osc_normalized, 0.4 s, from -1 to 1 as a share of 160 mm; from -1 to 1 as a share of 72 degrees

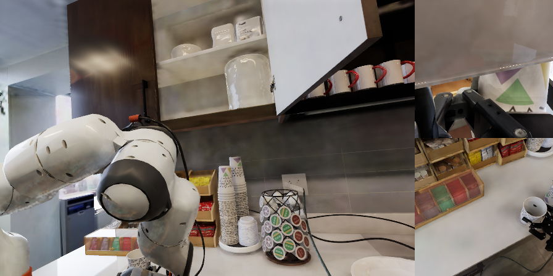R 391 193 59, 59 81 3, -81 59 0, 73. Camera 12 -614 469, 71 69 8, 70 -71 -10

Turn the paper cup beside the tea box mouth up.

[0.004, 0.008, -0.002, 0.004, -0.001, 0.002, -1.00]
